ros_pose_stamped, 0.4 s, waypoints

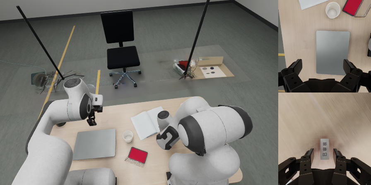R 259 -222 35, -14 -21 -97, -86 52 1, 41. L 339 250 330, 5 -2 -100, -100 -2 -5, 85. Camera -103 5 1082, 63 -3 -78, -8 -100 -2
right_pose: {position: {x: 0.2591, y: -0.2218, z: 0.0347}, orientation: {x: 0.488, y: -0.863, z: 0.057, w: 0.113}}
right_gripper: {position: 0.0412}
left_pose: {position: {x: 0.3394, y: 0.2503, z: 0.3296}, orientation: {x: -0.713, y: 0.700, z: -0.026, w: 0.010}}
left_gripper: {position: 0.0850}

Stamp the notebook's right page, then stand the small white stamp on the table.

right_pose: {position: {x: 0.2574, y: -0.2232, z: 0.0675}, orientation: {x: 0.489, y: -0.863, z: 0.063, w: 0.112}}
